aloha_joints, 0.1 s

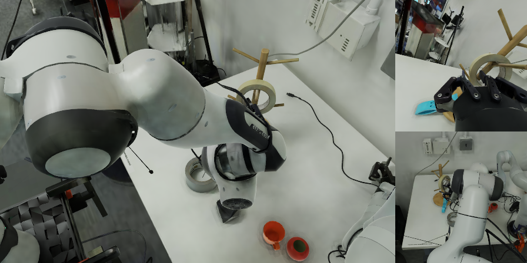R joints -19 49 11 -105 106 112 -11, 712 104 172, 58 81 -9, 71 -44 56, 47. Camera 288 -407 865, 29 55 -78, 88 -47 0
[-0.331, 0.847, 0.191, -1.834, 1.854, 1.960, -0.184, 0.54]

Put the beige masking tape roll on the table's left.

[-0.328, 0.849, 0.189, -1.829, 1.845, 1.962, -0.164, 0.53]
